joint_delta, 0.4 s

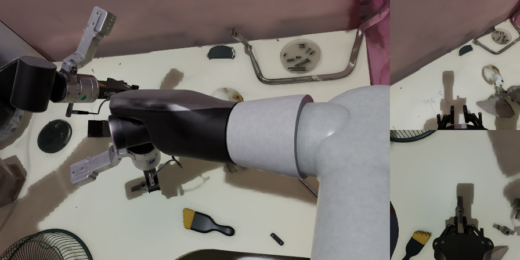R joints 74 6 -101 -83 30 44 46, 297 135 42, -14 30 -94, 91 41 0, 12. L joints -66 53 76 -101 -98 52 28, 492 177 125, 44 -25 -86, -49 -87 0, 22. Camera 156 -195 700, 36 32 -87, 13 -95 -29

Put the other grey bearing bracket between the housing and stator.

R506504505493503503501488 L500500500500500500500499
